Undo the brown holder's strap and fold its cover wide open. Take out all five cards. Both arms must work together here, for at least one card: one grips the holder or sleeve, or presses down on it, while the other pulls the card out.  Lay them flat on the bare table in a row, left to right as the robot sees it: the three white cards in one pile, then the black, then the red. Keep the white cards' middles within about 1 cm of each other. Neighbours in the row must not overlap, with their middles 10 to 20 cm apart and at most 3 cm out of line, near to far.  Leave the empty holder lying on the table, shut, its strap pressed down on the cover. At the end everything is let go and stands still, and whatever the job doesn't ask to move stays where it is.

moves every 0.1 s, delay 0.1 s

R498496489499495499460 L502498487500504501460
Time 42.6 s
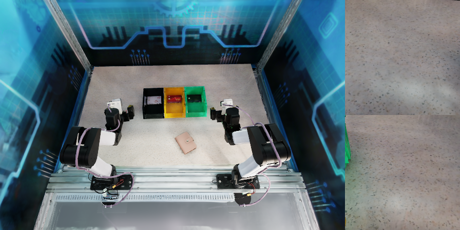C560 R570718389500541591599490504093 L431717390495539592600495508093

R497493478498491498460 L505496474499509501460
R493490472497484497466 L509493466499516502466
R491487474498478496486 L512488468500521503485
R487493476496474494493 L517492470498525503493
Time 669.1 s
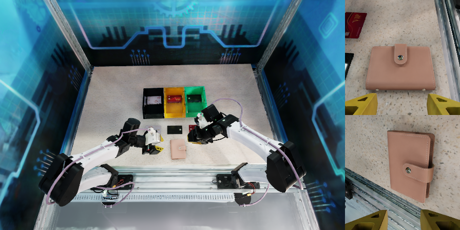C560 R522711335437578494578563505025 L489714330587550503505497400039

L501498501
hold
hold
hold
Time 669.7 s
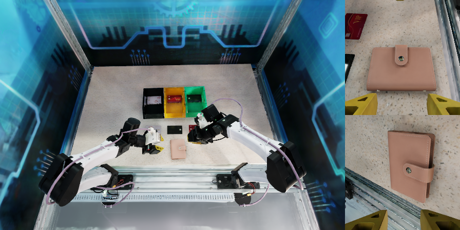C560 R522711335437578495578563505025 L489714331587550503505498400039

done
